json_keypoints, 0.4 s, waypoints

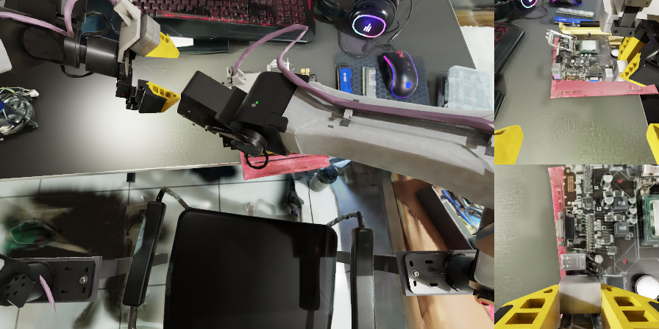R 285 -1 67, 46 2 -89, 6 -100 1, 27. L 356 134 144, 5 -86 -51, -99 -9 6, 94. Camera 60 4 550, 29 -1 -96, -2 -100 0
{"right": {"points": [229.5, -3.2, 174.1, 283.2, 22.1, 67.2, 285.9, -24.8, 67.8]}, "left": {"points": [350.7, 237.1, 205.3, 299.5, 128.8, 147.7, 413.2, 139.0, 140.8]}}

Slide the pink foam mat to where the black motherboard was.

{"right": {"points": [226.0, -1.3, 151.0, 283.8, 10.7, 46.0, 284.9, -9.2, 46.3]}, "left": {"points": [351.5, 237.1, 203.4, 299.3, 129.1, 146.1, 413.0, 139.1, 137.9]}}
